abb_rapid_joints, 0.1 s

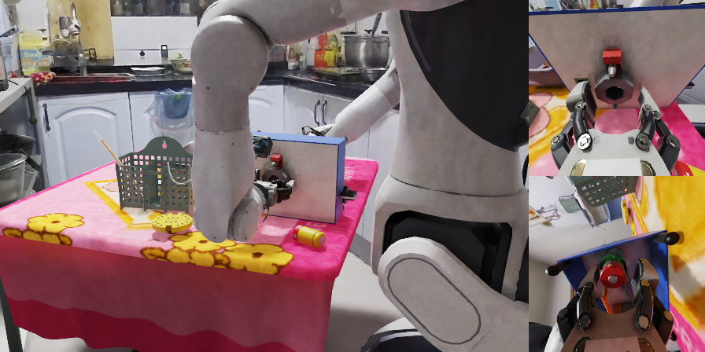R joints -32 -50 -18 -61 87 -27 52, 443 -63 85, 19 98 -11, -26 -6 -96, 58. L joints 23 -70 55 -67 21 -7 69, 369 17 88, 17 -98 -1, -98 -17 0, 76. Camera -159 890 395, 52 -81 -28, -84 -54 0
T_ROB_R: MoveAbsJ [-32.4,-49.7,-17.8,-61.4,86.5,-27.5,52.1], vmax, fine, tool0;
T_ROB_R: g_MoveTo 58.1;
T_ROB_L: MoveAbsJ [23.5,-69.9,55.4,-67.1,20.8,-7.3,69.1], vmax, fine, tool0;
T_ROB_L: g_MoveTo 75.7;

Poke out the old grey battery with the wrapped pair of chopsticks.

T_ROB_R: MoveAbsJ [-32.4,-49.8,-17.4,-61.0,87.0,-27.8,53.0], vmax, fine, tool0;
T_ROB_R: g_MoveTo 57.9;
T_ROB_L: MoveAbsJ [24.6,-69.6,53.1,-66.5,21.4,-7.7,68.1], vmax, fine, tool0;
T_ROB_L: g_MoveTo 35.5;
